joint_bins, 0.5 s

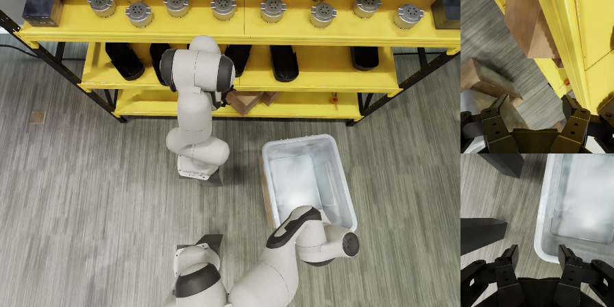R joints 7 -1 12 -136 10 126 -139, 426 -75 586, -18 9 -98, 95 29 -15, 50. L joints 71 14 10 -153 -95 139 -18, 145 623 428, 65 13 -75, 41 77 49, 65. Camera 125 4 1648, 0 23 -97, 100 -2 0

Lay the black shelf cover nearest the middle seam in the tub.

117 111 116 124 116 122 125 151 115 111 121 126 159 154 109 163
